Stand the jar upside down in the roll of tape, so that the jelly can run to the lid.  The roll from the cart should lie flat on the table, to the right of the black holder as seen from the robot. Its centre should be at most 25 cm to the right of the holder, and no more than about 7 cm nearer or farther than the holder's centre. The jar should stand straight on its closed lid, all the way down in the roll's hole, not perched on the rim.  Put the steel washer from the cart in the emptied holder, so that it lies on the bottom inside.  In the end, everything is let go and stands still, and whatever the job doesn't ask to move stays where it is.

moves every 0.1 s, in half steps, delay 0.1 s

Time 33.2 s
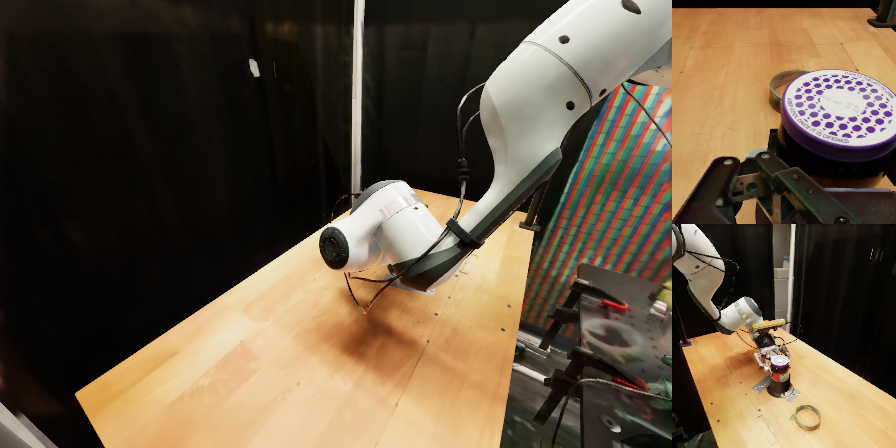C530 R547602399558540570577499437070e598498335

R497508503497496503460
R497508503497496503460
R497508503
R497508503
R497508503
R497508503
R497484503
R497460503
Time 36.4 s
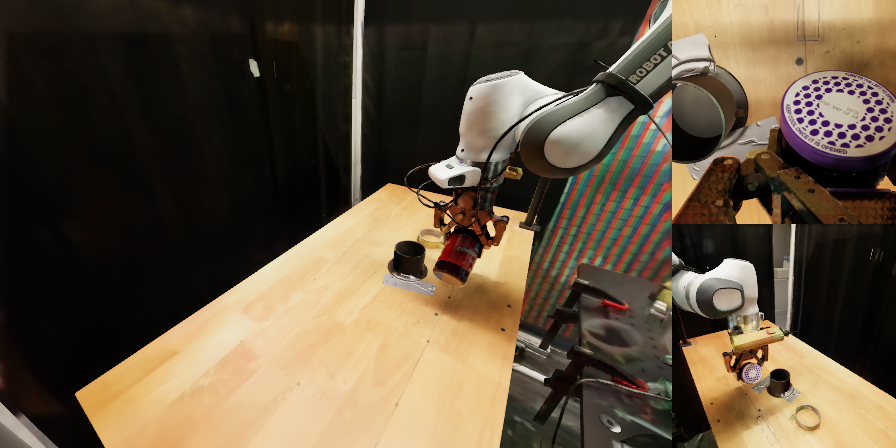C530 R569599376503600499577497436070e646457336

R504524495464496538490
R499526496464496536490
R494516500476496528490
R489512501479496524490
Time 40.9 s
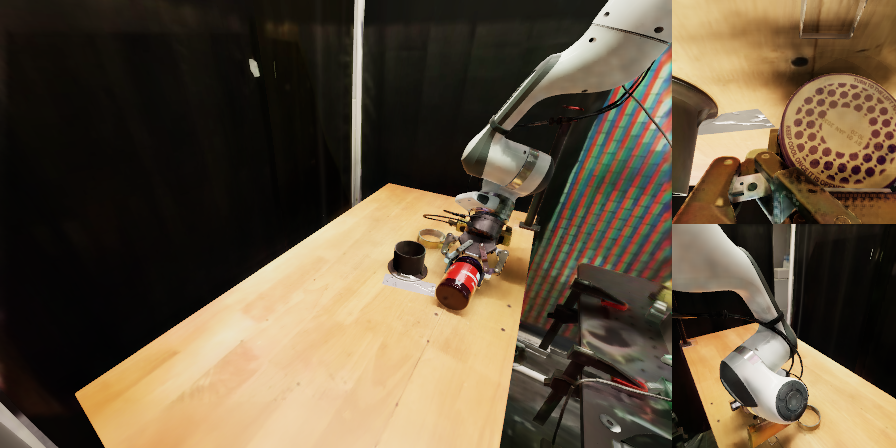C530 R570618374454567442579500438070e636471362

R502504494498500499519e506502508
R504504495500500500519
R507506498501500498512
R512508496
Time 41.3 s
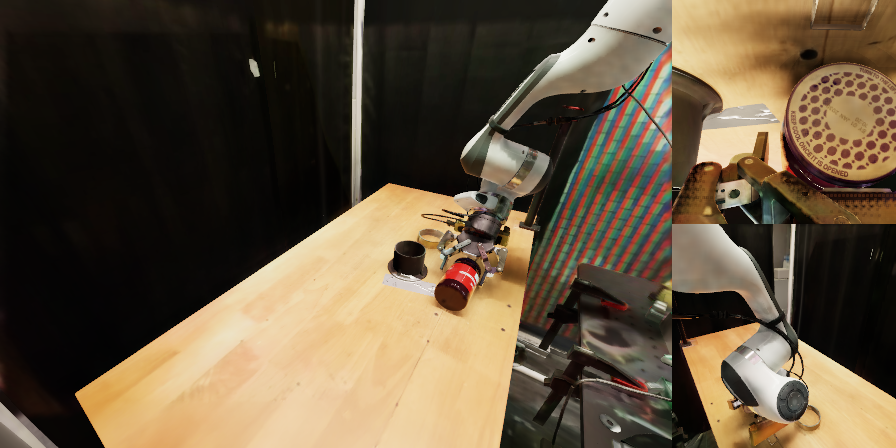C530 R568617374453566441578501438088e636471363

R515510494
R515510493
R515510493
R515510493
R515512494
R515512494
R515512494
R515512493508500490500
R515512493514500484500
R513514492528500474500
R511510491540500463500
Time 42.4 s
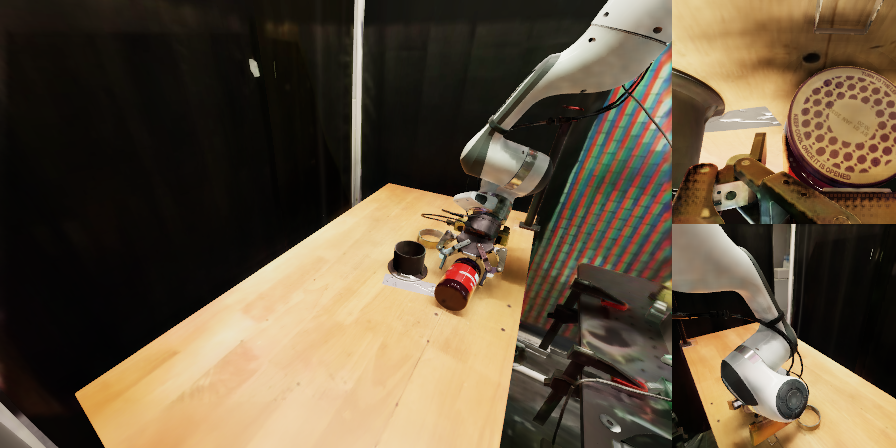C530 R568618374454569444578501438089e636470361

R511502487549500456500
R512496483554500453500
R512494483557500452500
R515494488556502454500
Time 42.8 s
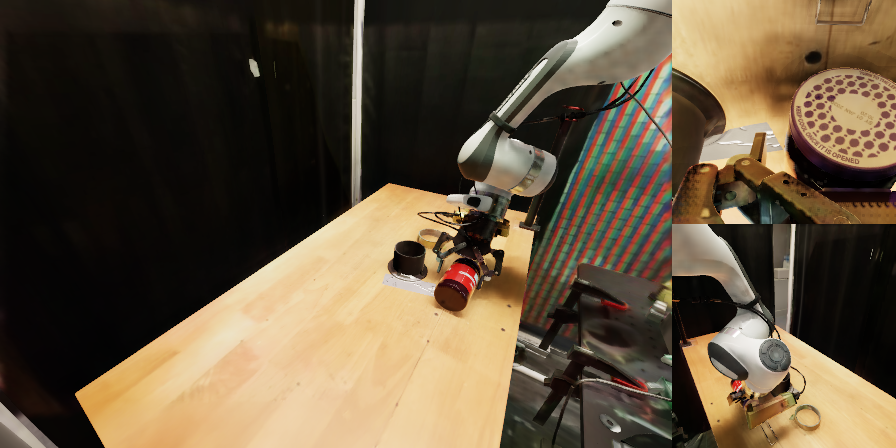C530 R568620374469586460579500439089e634467353

R516492495557504456500
R516494501557504458500
R514492503559504459500
R510492501558504461500
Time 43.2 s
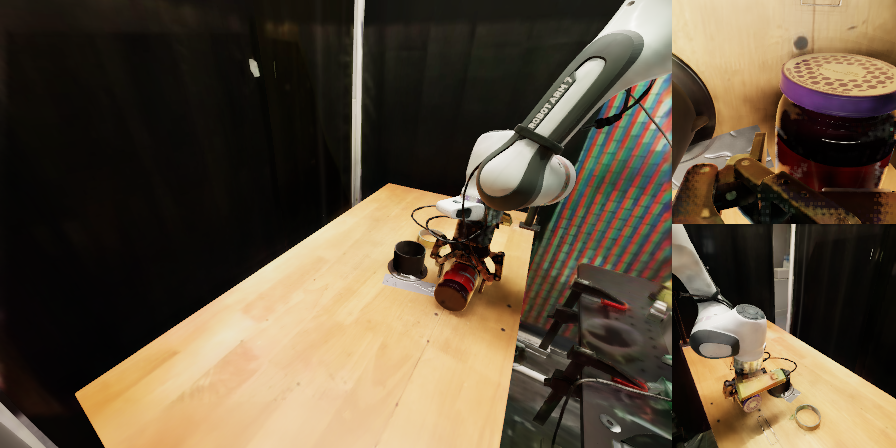C530 R569621372495599488580497440089e631465341

R504492501559504463500
R500494500559504465500
R500498500555506464500
R495500509553504463500
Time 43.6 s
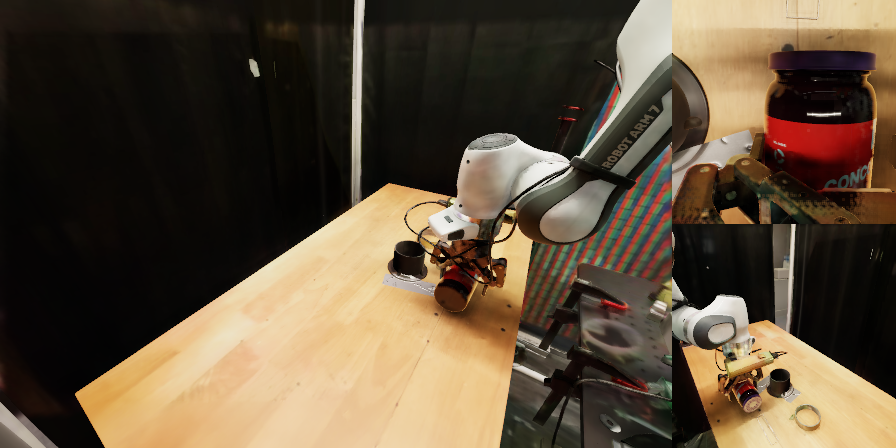C530 R571619371515598515579497439089e626465330

R491502514544504471500e449532444
R488502515537502479500e457530458
R490502518527502488500
R492498516520502492500
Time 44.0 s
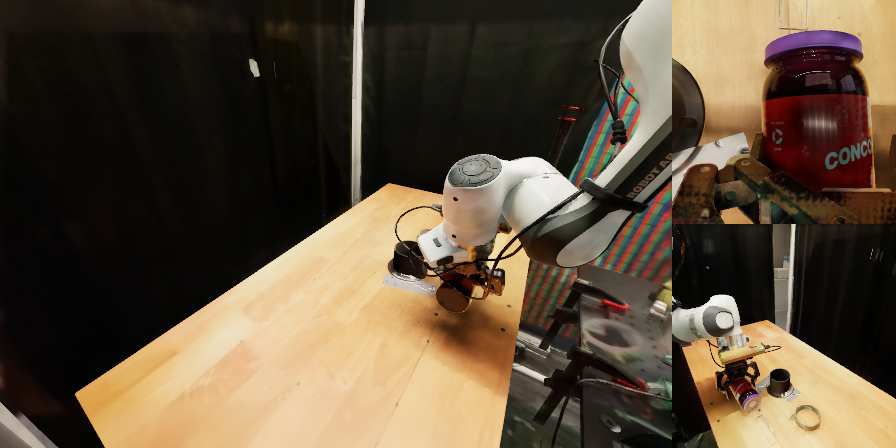C530 R571620371528591531579497438089e621468323

R493496514515502494500
R492494512511500498500
R490494511511500499500
R490494509510500501500
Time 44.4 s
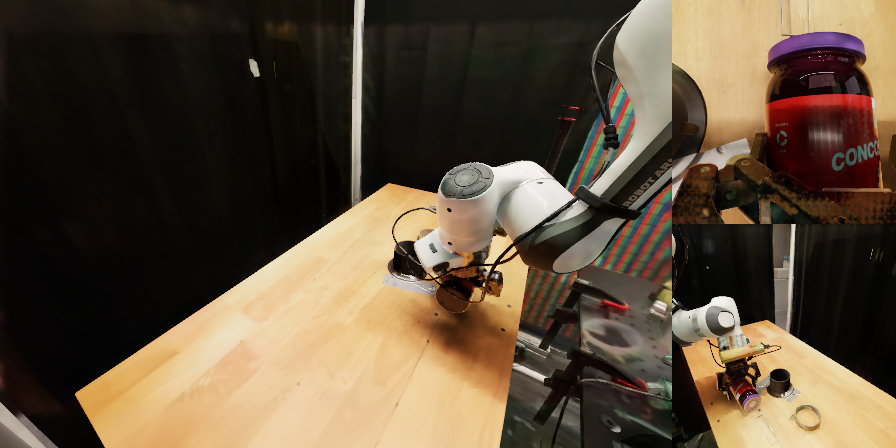C530 R571620372530590533578497438089e620469322

R493494508510500501500
R493494508508500501500
R494494506508500501500
R494494506508500501500
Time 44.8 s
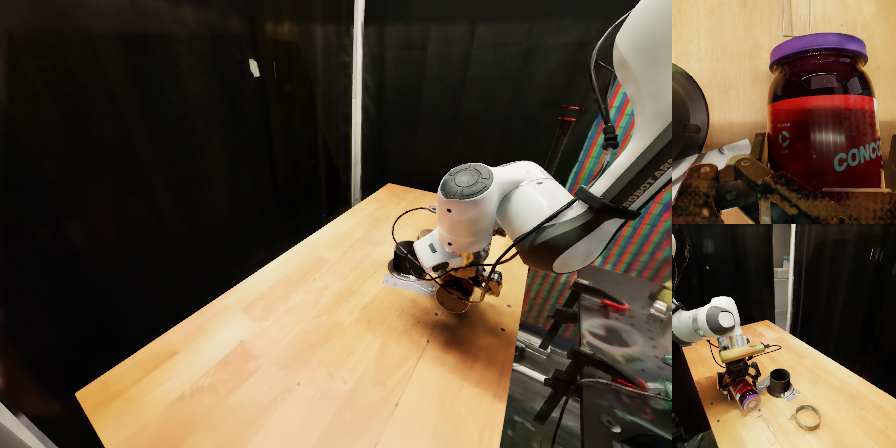C530 R571620372530590533578497438089e620469322

R494494506508500501500
R494494506508500501500
R494494506508500501500
R494494504506500500500
R495496502
R497498503
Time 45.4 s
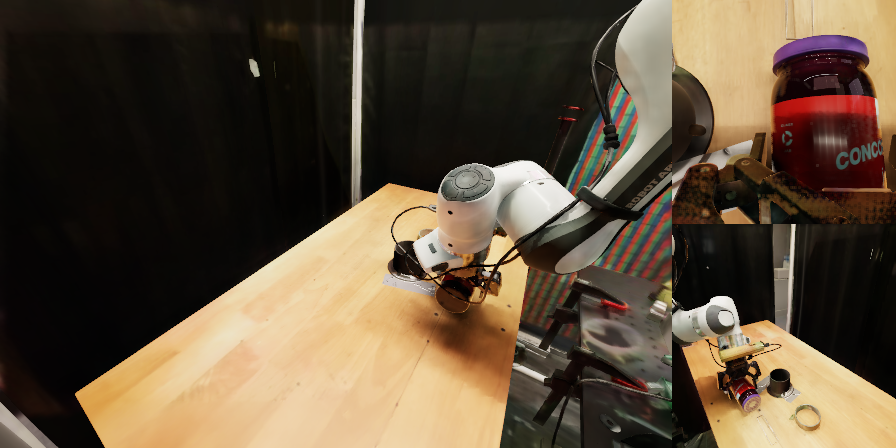C530 R570620372529589535578499438089e620469321

R499500504
hold
hold
hold
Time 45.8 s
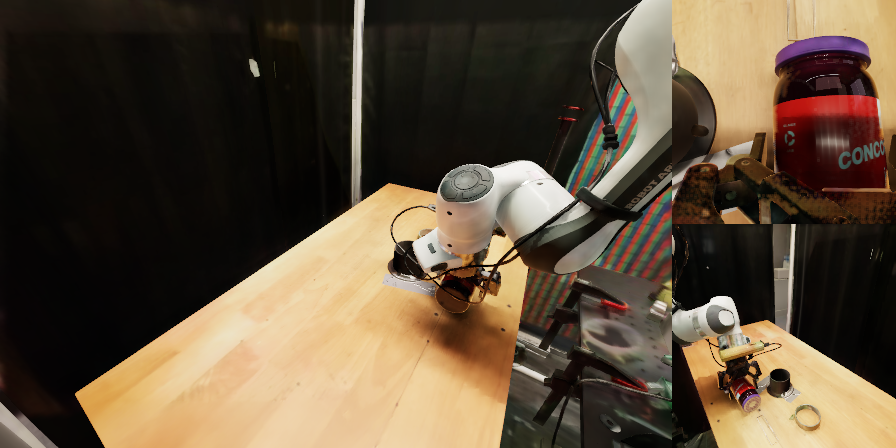C530 R570620373530588536578499438089e619470321

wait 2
R498500499500496500500
R498500499500492500500
R498500499500490500500
R501500498500490500500
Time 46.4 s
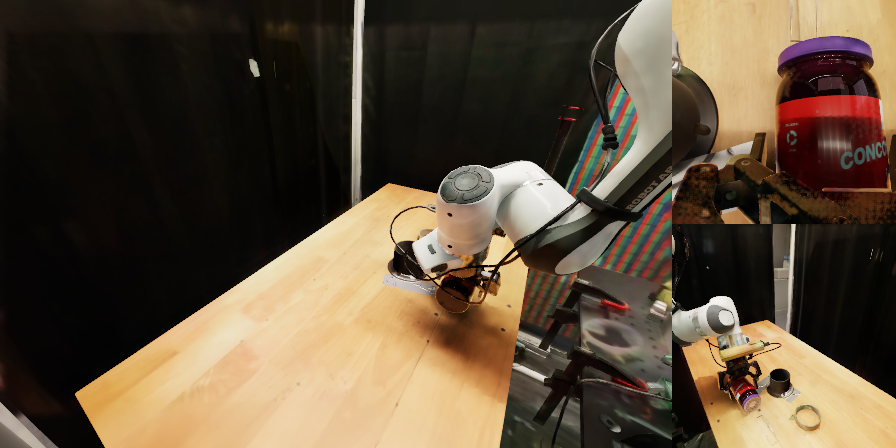C530 R570619373529588537579499439089e619470321

R501502498499492502460
R503502497497494501460
R503504497497496503460
R503504497497498503460
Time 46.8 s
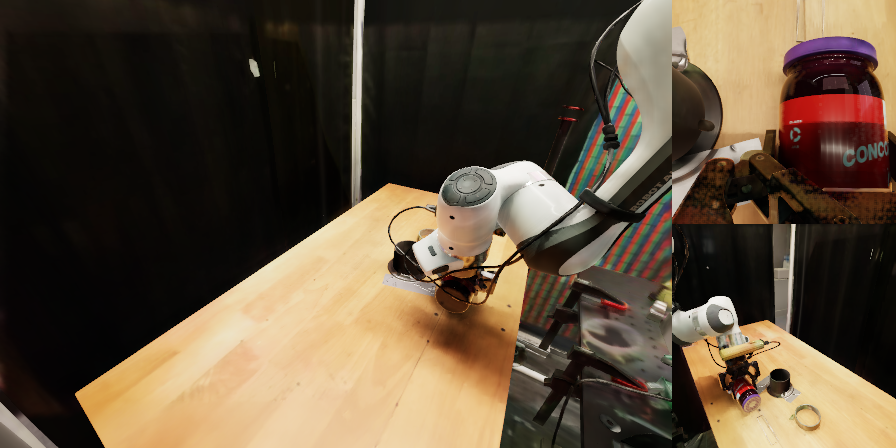C530 R569619373529587539581499442073e619470320

R503504497497498503460
R503504497497498503460
R503504497497498503460
R503504497
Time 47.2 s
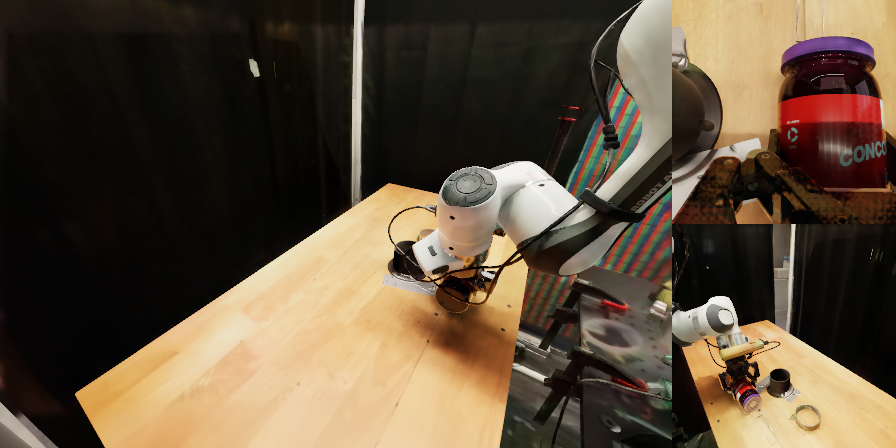C530 R569619373529587539581499442070e619470320

R503504497
R503504497
R503504497
R504476495492500506490
R502448494486504510490
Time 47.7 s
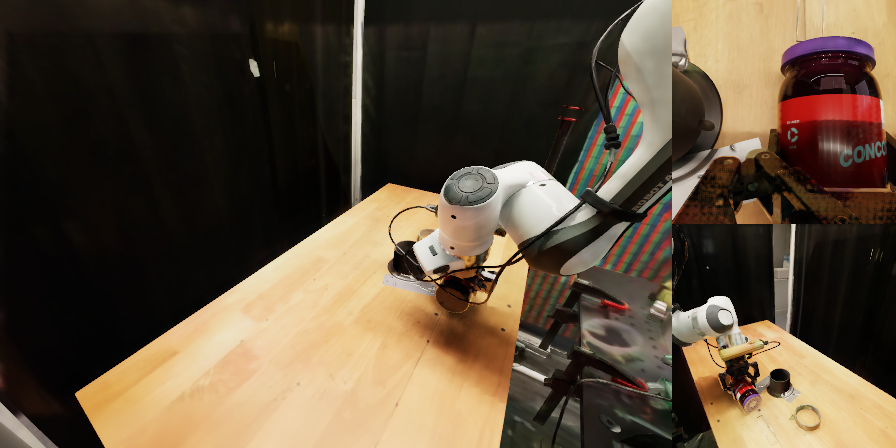C530 R569619373528588539581500442070e620469320

R501406498475506519490
R497366501464510526490
R497366522455508533490
R503380541450504536490
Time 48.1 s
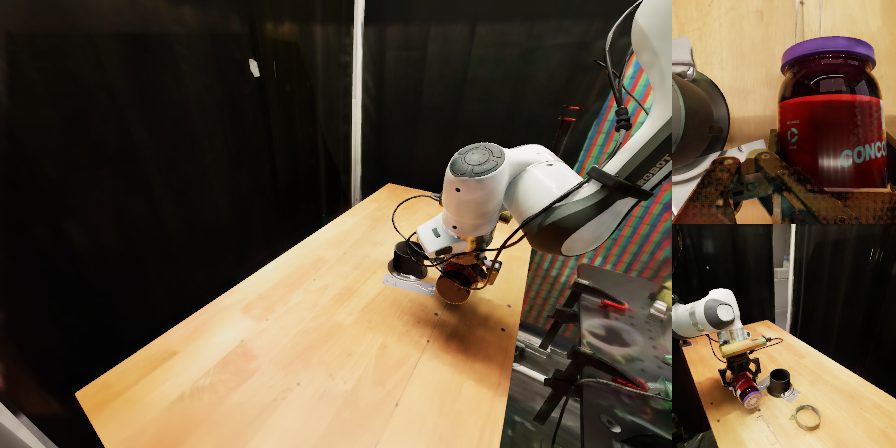C530 R568610375522593529579501438070e629464325

R508406558449502537490
R506430568450500540490
R499444571452498541490
R490448573454496541490
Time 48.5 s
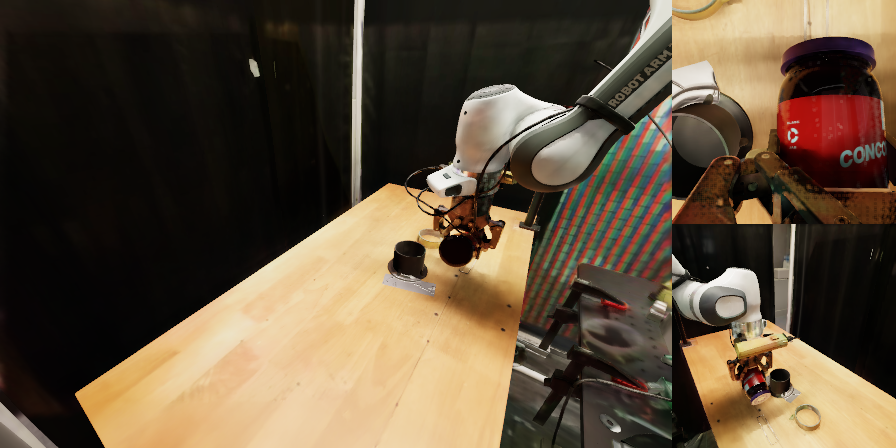C530 R572601385507600504577497436070e641458333

R482448576458494543490
R475444580458494543490
R470442581457494540490
R466442586457494540490
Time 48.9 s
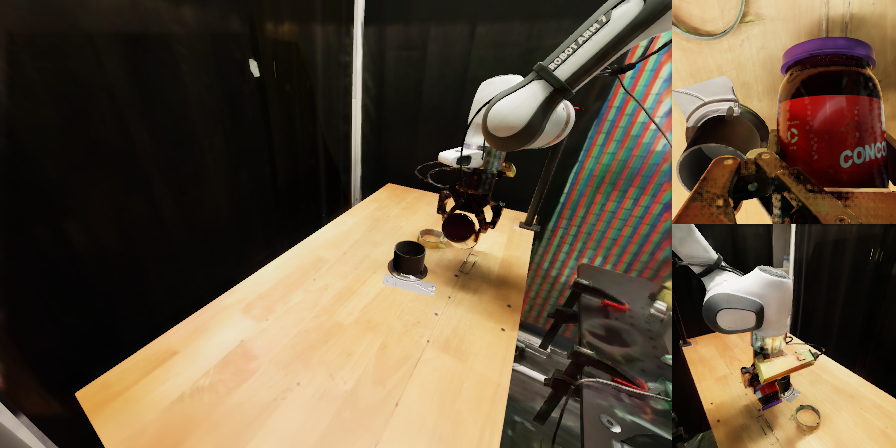C530 R574598395491598485577498436070e642459338

R463444589456494542490
R462446593458494543490
R459446594457496545490
R459448596457496545490
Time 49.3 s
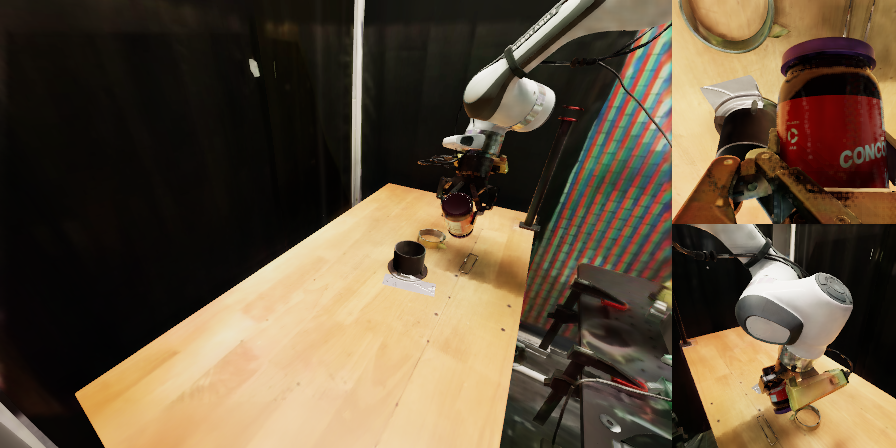C530 R575593408473589463577496436070e637464348

R457454589457494545490
R454462584457494545490
R448478567457494546490
R443490550457494546490
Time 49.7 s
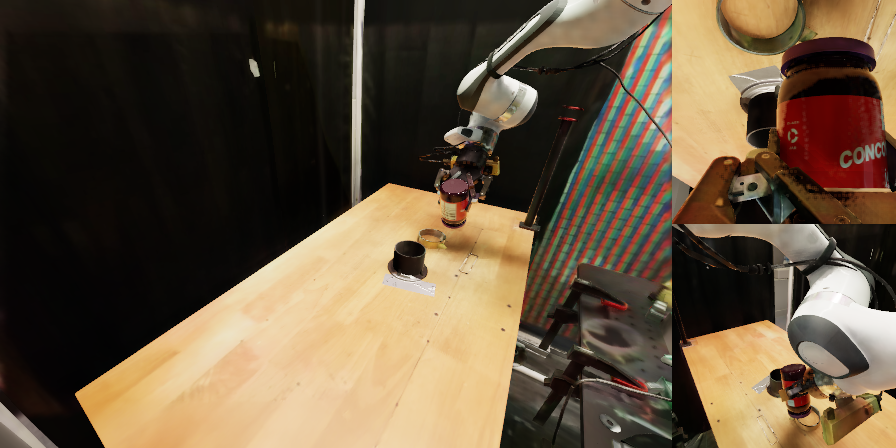C530 R574590419459574446577496436070e632473361

R446492534468494538490
R449492527471494535490e500572580
R450482521476494532490e508562568
R451472519476496532490
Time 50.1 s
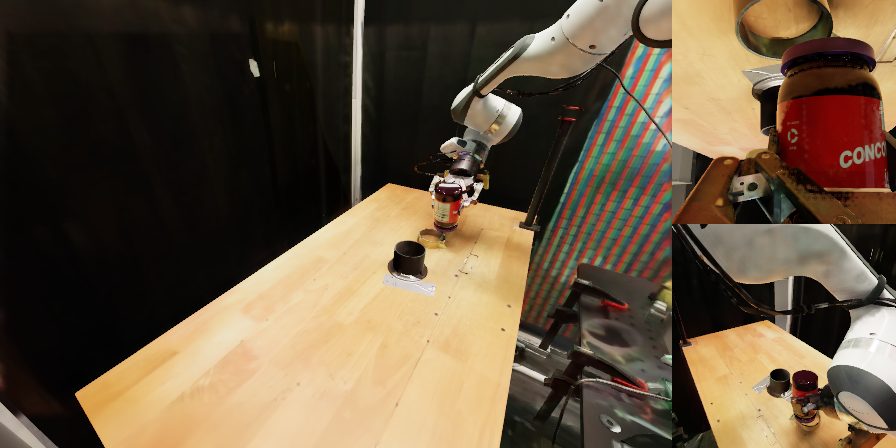C530 R572596423453562437577495437070e629483372

R458462517481498530490
R463462517486498527490
R465464515490498524490
R464464513490498522490
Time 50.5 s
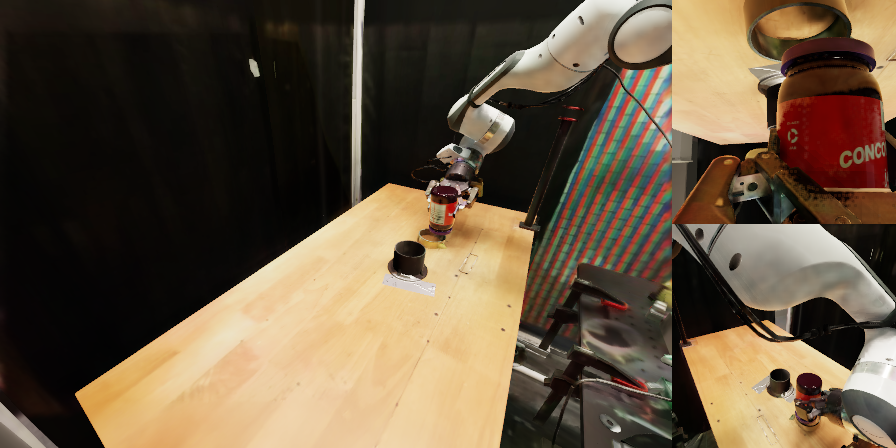C530 R570599425450554433578495437070e629490378

R464466511490498522490
R465464509491498520490
R468460508493498521490
R470454507493498521490
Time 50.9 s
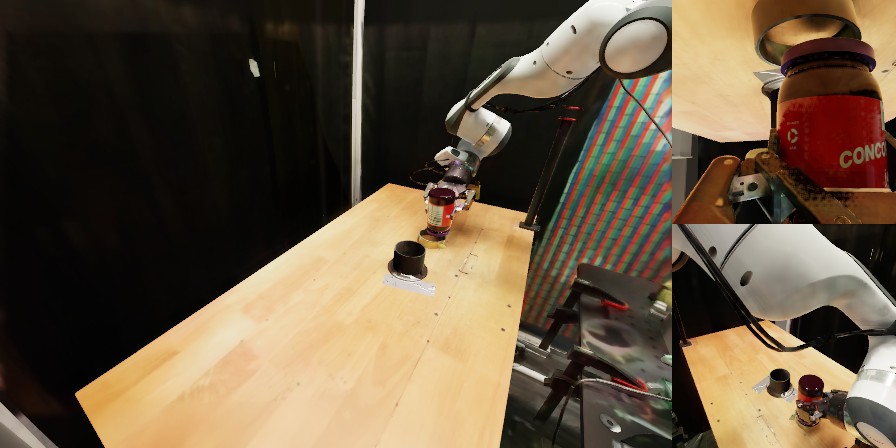C530 R569600426449553432578495438070e629492379

R471450505493498521490
R472448503493500519490
R472450503493500519490
R472450501493500519490
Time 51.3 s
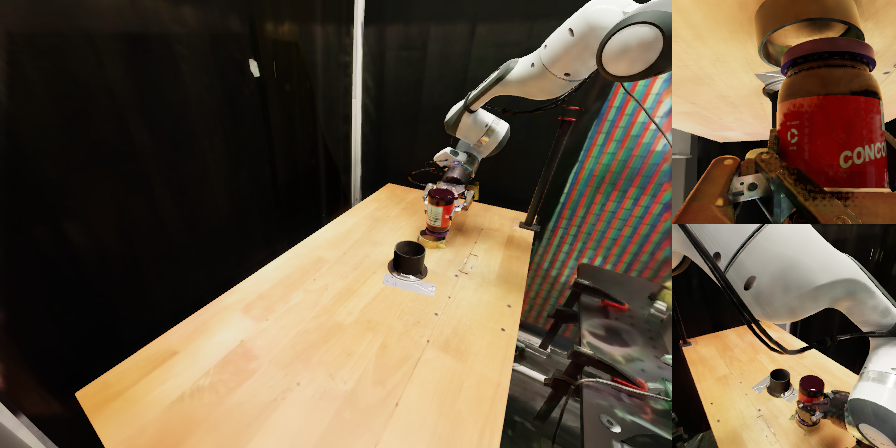C530 R569601426450553432578495438070e628493380

R472450501493500519490
R472450501493500519490
R477452507493500519490
R480452510493500519490
R483458511494500517490
R487466508495498515490
R484470503495498513490
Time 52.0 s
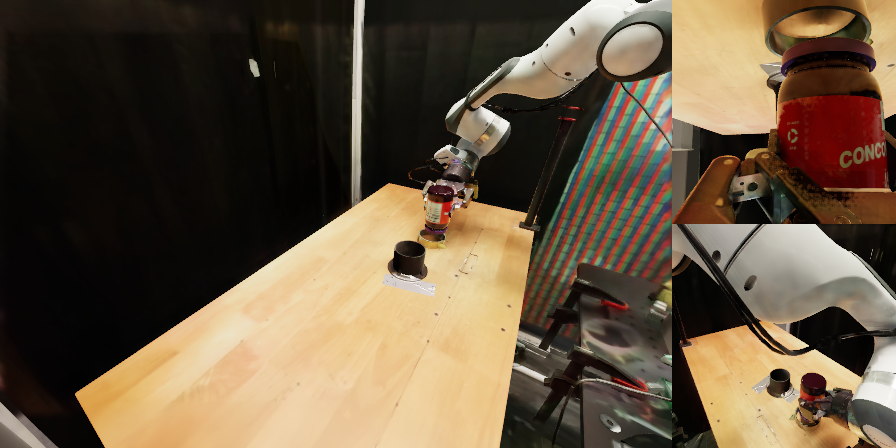C530 R569598427448551432578496438070e629493381

R483472500495498513490
R484472499496498511490
R484470499496498511490
R483470500496498511490
R483470500496498511490
R484470499496500511490
R485472499496500511490
R485472499496500511490
R485472499496500511490
R485472499496500511490
R485472499496500511490
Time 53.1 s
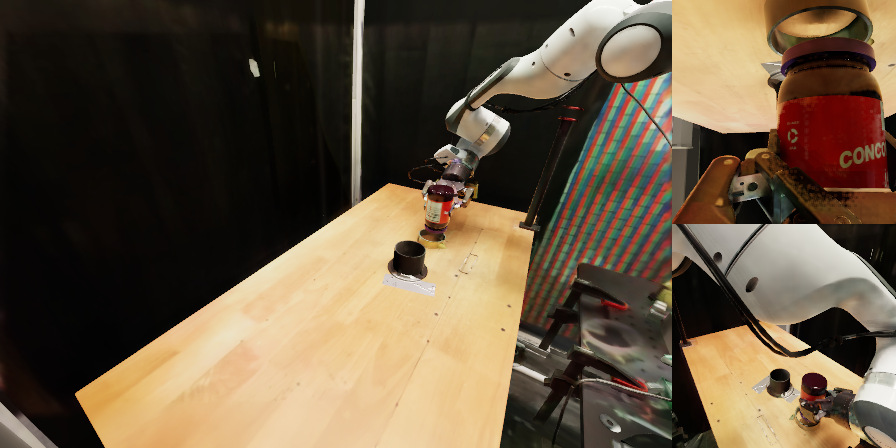C530 R568598427448550431578497438070e629494381

R487474500497498509490
R491480501497498508490
R496488501
R496492501
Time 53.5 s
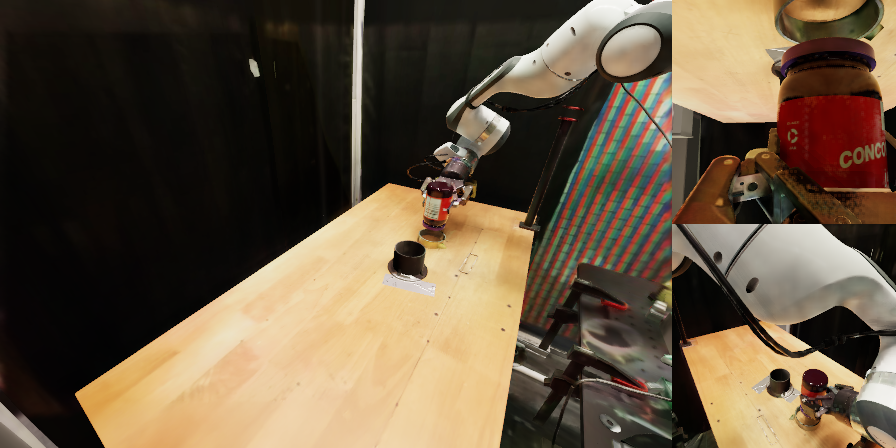C530 R567595427446547431579499438070e630494381

R498504499
R496514499
R498520499
R498526499
R497526501
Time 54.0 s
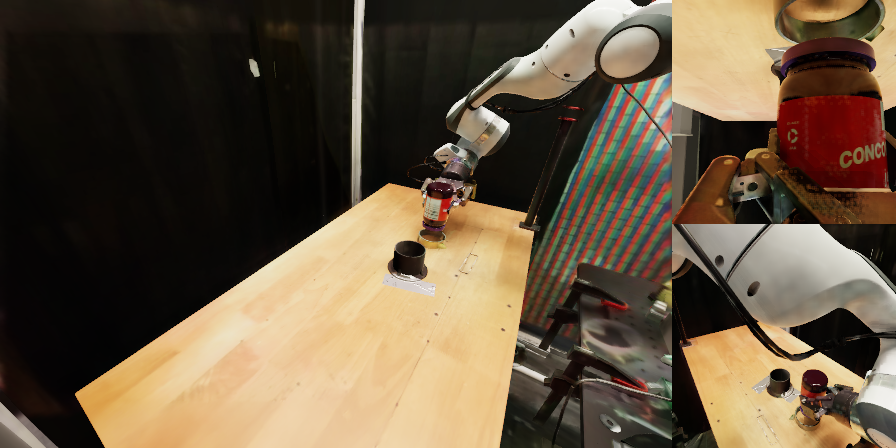C530 R567597427446547430579499438070e630495382

R497524503
R494522504
R494522506
R494516506
